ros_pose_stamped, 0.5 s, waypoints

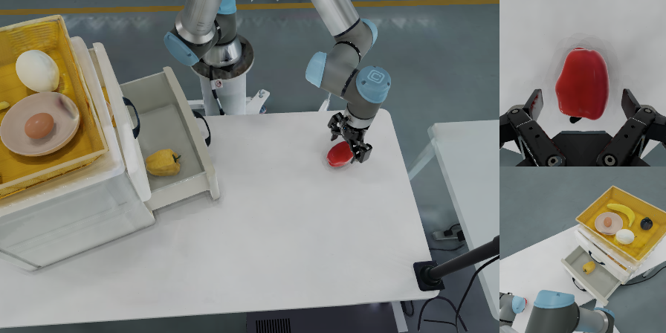R 228 526 52, 0 1 -100, -54 -84 -1, 89. Camera 841 492 973, -43 -19 -88, -42 91 1
pose: {position: {x: 0.2280, y: 0.5258, z: 0.0518}, orientation: {x: -0.959, y: 0.284, z: 0.000, w: 0.004}}
gripper: {position: 0.0886}

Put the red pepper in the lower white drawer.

pose: {position: {x: 0.2285, y: 0.5250, z: 0.0283}, orientation: {x: -0.959, y: 0.283, z: 0.002, w: 0.002}}
gripper: {position: 0.0846}
